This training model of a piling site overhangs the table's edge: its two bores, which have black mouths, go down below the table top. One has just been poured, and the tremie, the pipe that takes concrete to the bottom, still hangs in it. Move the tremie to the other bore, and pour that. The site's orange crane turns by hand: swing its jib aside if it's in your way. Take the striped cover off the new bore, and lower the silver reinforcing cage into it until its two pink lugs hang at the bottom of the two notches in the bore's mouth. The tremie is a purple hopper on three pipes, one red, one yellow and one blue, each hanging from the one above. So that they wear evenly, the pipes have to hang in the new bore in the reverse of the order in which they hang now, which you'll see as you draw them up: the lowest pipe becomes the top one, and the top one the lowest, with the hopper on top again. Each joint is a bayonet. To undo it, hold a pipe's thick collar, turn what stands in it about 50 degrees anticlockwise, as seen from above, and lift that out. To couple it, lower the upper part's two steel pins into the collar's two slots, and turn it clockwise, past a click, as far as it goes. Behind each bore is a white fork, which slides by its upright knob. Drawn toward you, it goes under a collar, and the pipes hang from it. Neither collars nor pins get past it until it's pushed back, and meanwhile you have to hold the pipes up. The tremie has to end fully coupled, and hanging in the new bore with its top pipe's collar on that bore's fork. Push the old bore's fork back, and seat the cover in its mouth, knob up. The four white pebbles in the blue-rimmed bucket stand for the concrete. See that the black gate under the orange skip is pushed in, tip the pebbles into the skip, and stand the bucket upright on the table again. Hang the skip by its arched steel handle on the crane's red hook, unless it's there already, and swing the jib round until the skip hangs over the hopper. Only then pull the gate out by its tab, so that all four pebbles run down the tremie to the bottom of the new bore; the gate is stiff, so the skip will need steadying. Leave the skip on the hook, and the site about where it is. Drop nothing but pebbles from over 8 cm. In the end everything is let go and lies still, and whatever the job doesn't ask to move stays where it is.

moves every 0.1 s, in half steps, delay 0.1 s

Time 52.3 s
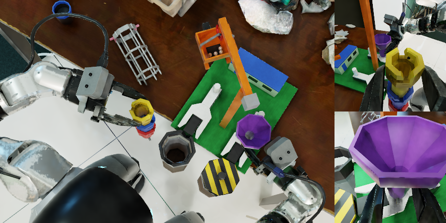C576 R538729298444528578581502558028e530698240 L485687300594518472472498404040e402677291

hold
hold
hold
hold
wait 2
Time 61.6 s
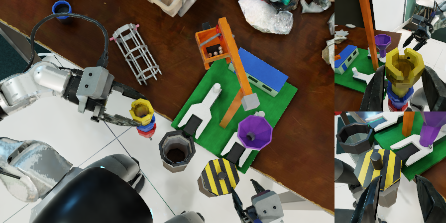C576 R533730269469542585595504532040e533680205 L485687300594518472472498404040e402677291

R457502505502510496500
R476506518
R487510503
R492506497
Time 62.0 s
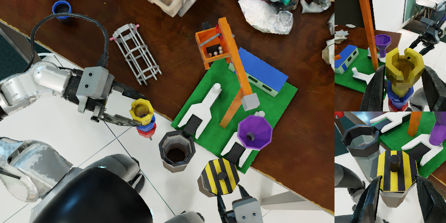C576 R527730269477542588597502525040e531677201 L485687300594518472472498404040e402677291

R493504495
R493504495
R493504495
R493502495
R493504495
R493504495
R493502495
R495504494
R495502494
R495504494
R495504494
R495504494
R495504494
R495504494
R495504494
R495504494
R496502495
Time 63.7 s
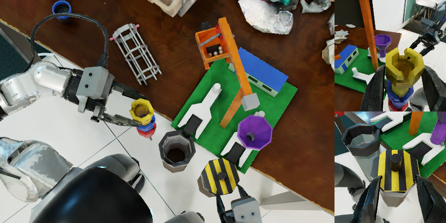C576 R526731269477543587597502525040e531677201 L485687300594518472472498404040e402677291

hold
hold
hold
R493508522
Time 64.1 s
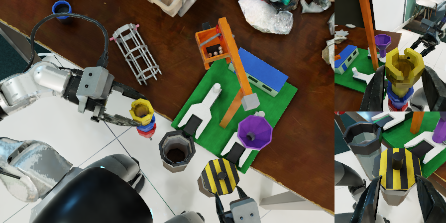C576 R526731268476543587597501526040e531677201 L485687300594518472472498404040e402677291

R488516545
R485520550
R487522537
R492514518
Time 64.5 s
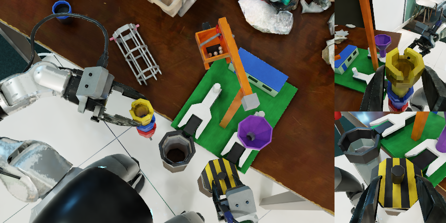C576 R524733275476542588597501526040e532681203 L485687300594518472472498404040e402677291

R495510507
R500504500498500501460
R498502501500500500460
R498502501500500500474
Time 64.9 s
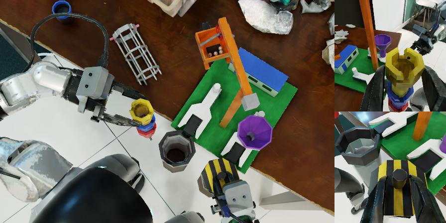C576 R524734277476543587597501526021e532683204 L485687300594518472472498404040e402677291

R500502503500500500485
R498502501500500500485
R498502501500500500485
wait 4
R488482508
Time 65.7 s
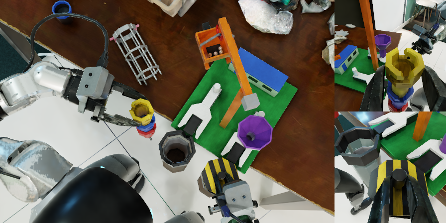C576 R524734277477543587597501525016e532683205 L485687300594518472472498404040e402677291

R478460514
R439462540
R409476563
R393492572
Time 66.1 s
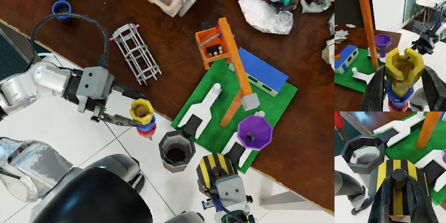C576 R518730281477543587597501525016e532682206 L485687300594518472472498404040e402677291

R396500564
R420508545
R444514530
R475514511
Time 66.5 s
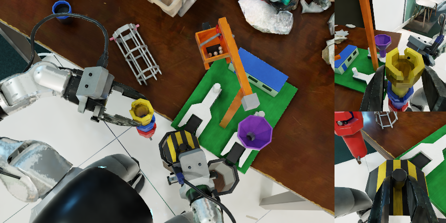C576 R502730292476543587597502526016e531693213 L485687300594518472472498404040e402677291

R490506506
hold
R497496503
R494492502
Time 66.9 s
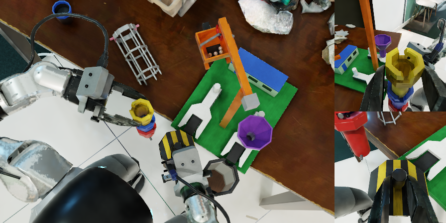C576 R500732293477544587597501525016e530695215 L485687300594518472472498404040e402677291

R494492502
R494492502
R494492502
R494492502
R494492502
R494492502
R494492502
R494492502
R495492504
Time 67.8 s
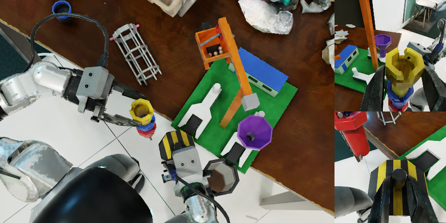C576 R500732293477544587597500525016e530695215 L485687300594518472472498404040e402677291

R497494503
hold
hold
hold
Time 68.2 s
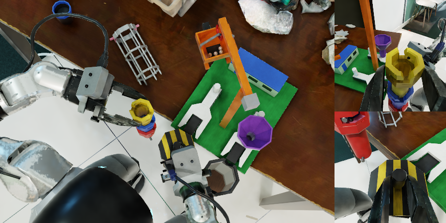C576 R499731293477544587597500526016e530695215 L485687300594518472472498404040e402677291

hold
R501504502494510500490
R504508502490520498490
R503514500492516499490
R503518497494508500490
R503520497
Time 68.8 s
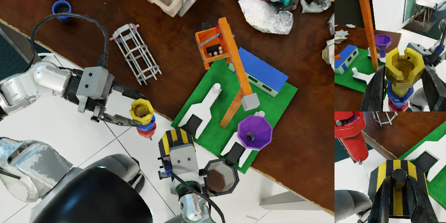C576 R500732294483546587598500519016e530697216 L485687300594518472472498404040e402677291

R503522497
R500516497
R500510497
R500510497497500500525
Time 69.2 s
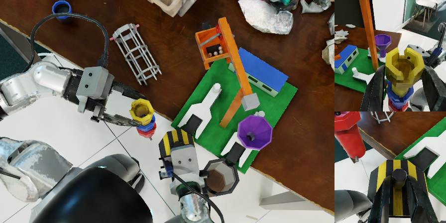C576 R500734293484546587598500518016e529698216 L485687300594518472472498404040e402677291

R500510497497500500525
R500508497497500500519
R499506498
R500506497
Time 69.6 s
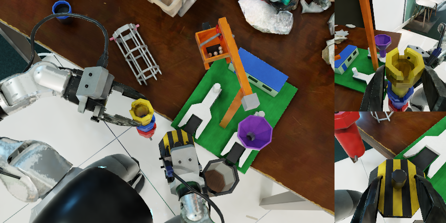C576 R500734294484546587598501518039e529698216 L485687300594518472472498404040e402677291

R500506497
R500506497
R500506497
R500506497
R503484479
R507460462
R518426442504490505500 L513500475500508500490
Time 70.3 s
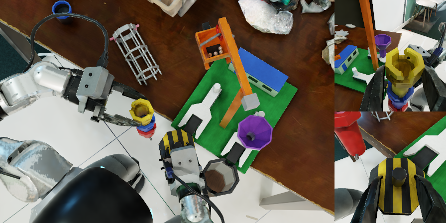C576 R501733292484547587598499518039e530695214 L485687300594518472472498404040e402677291

R524404436511482509500 L525498452500518500490
R539400445522462516525 L539500423501528502490
R541398462534448524525 L545502411500532503490
R563410469538442523514 L558506415497534503490e558500579
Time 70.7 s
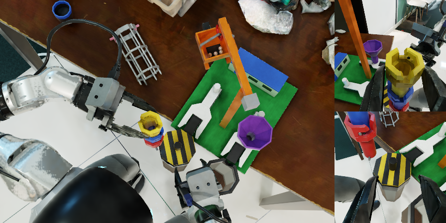C576 R506719280469542586594502533056e533678205 L490686292591518462461500408040e406677296

R570416465537442521500 L570510428495536504490e587518588
R572426470534446518500 L580516457494534508490
R569434472530452516500 L586526481491530514490
R539458493519472510500 L571532496492522515490
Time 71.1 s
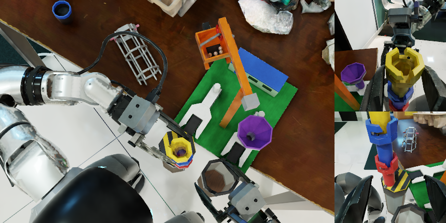C576 R515706275434518573575504566063e535674205 L504683281580515443441504419040e420681310

R515478511510490505500 L556530504496518514490
R501492513 L529524506501508510490
R505496509 L514512507504502505490
R510498502 L503504503
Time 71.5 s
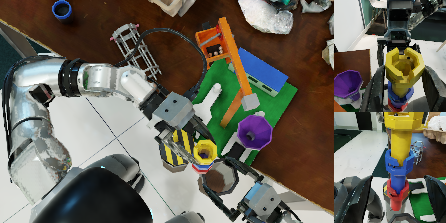C576 R517702275426510567567502574063e536677208 L512687281573517434434497425040e434686315

R510498502 L503498503
R510498502
R510498502 L503496503
R510498502 L503496503
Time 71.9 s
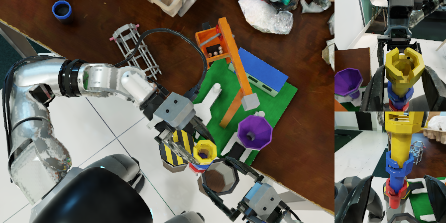C576 R517702275426510567567502574063e536677208 L512688281573518434434497425040e434686315

R510498502 L501496502
R507498502 L501496502
R504498502 L501496502
R504498502 L504496502
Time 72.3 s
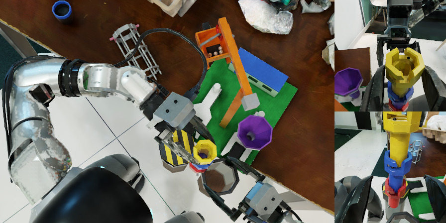C576 R518702276427511567568502573063e536677208 L512688281573518435434497425040e434686315

R504498502 L503496500
R504498502
R504498502
R504498502
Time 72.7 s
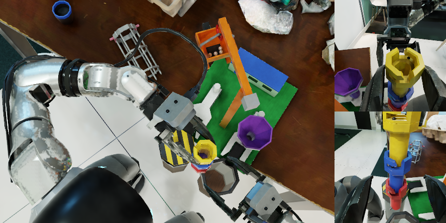C576 R518702276427511568568502573063e536677208 L512688281573518435434497425040e434686315

R504498502
hold
hold
hold
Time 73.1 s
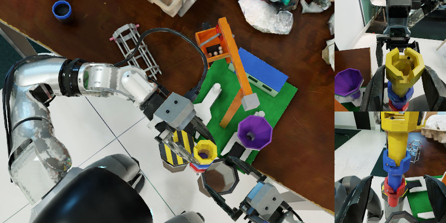C576 R518702276428511568569502573063e536677208 L513687281573519434434498425040e434685315

hold
hold
hold
hold
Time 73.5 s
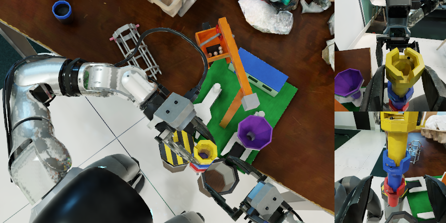C576 R518702276428511568569502573063e536677208 L513687281573519434434498425040e434685315

hold
hold
hold
hold
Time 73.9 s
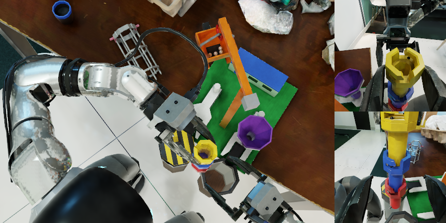C576 R518702276428511568569502573063e536677209 L513687281573519435434498425040e434685315

R479504518
R458508537
R448512540
R452516531
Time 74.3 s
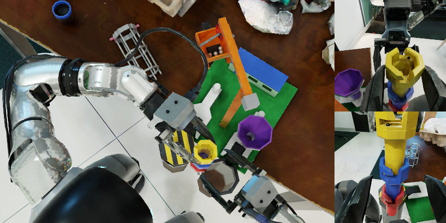C576 R515702280428509569569501572063e536679210 L513687281573519435434498425040e434685315

R472512516
R484510506
R493506498499500498460
R493504498499498498460
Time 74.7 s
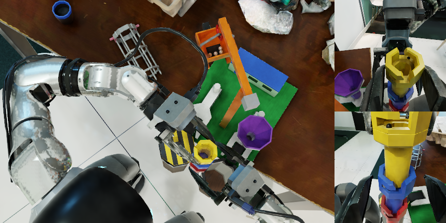C576 R511703283428510569569502572057e536680212 L513687281573519435434498425040e434685315

R495504497499498498460
R495504497499498498461
R495504497499498498461
R495504497499498498461
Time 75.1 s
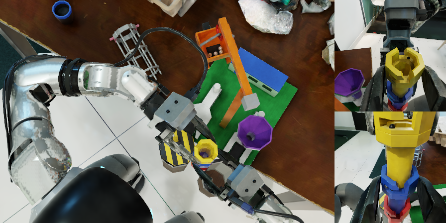C576 R511703283428510569569502572040e536680212 L513687281574519435434498425040e434685315

R495504497
R495504497
R495504497
R496504498
R499504498 L500500500498500501525
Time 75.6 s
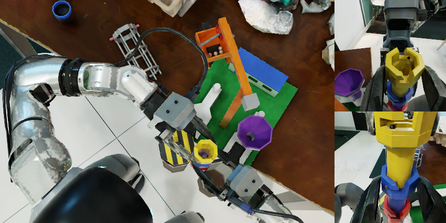C576 R510703283428510569569502572040e536680211 L513687281573519435434498425040e434685315

L500500500500500500525
L500500500500500500521
hold
hold
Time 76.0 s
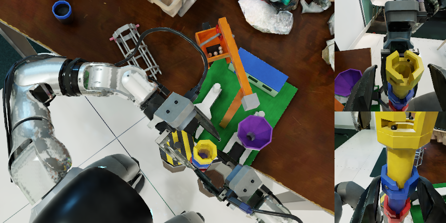C576 R510704283428511568569502573040e536680211 L513687281573519435434499425063e434685315

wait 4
L473496526
L444492551
L440540550499478498500
L453586528499460496500
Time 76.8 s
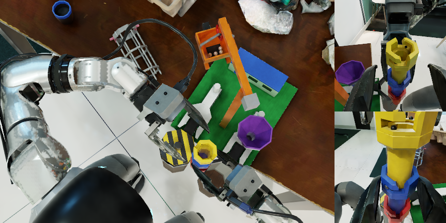C576 R510704283428511568569502573040e536680211 L507689286574520436435497424063e427684313

R498498501500510500490 L472622501505450493500
R500498503500520500490 L486624491511452491500
R498496504502530499490 L498602483509464495500
R498494504503532497490 L501582486507474499500
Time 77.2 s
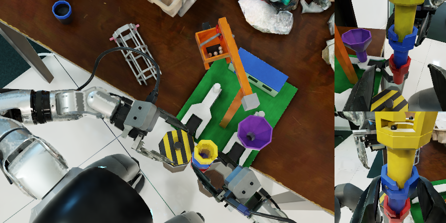C576 R510704283433511574574503567040e536679210 L502708287590517460460497409063e416691301

R497494503503532497490 L499546487504488502500
R495492504504532499490 L496524490
R495492504502530499490 L495510491
R497494503502528499490 L495508491
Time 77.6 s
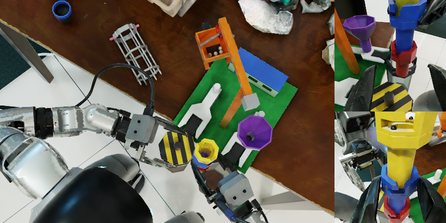C576 R511704284450511586587503550040e534677206 L503715287593517468468500405063e415695296

R496496501502516499490 L495508491
R494498500 L495508491
R494498500 L495508491
R493500498 L495508491
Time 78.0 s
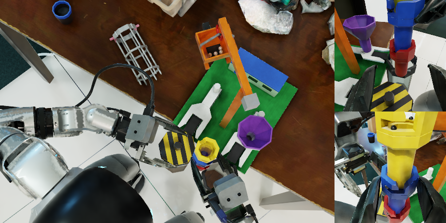C576 R511703284460511591591502540040e534676204 L502715286593518468468500405063e415695296

R493500498 L496506493
R495500497 L499502496
R495500497 L497502497
R495500497 L499502496
R496500498 L499502496
R496502498 L499502496
R496502498 L497502497
R496502498
R496502498
R496502498
R496502498
R496502498
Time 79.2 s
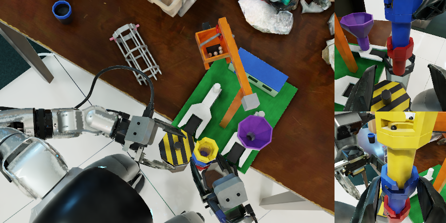C576 R511703284459511591591502541040e534676204 L502716286593518468468499405063e415695295

hold
hold
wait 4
L520504493
L539508484
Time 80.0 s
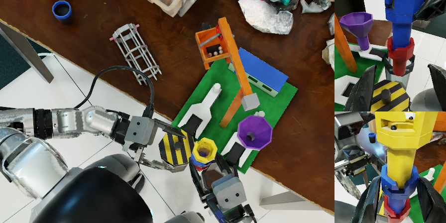C576 R510703284459511591591502541040e534676204 L502716285593518468467499405063e416696295

L551514482
L548520482
L541520486
L532516488501502504500
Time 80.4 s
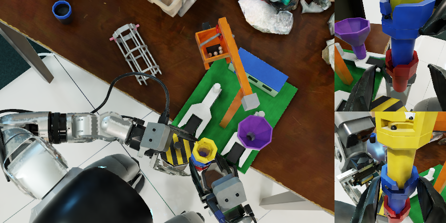C576 R510703284459511591591502541040e534676204 L510717282593517467467499406063e421700295

L517512496
L507508499
L503504500501500502460
L504502499500500500460
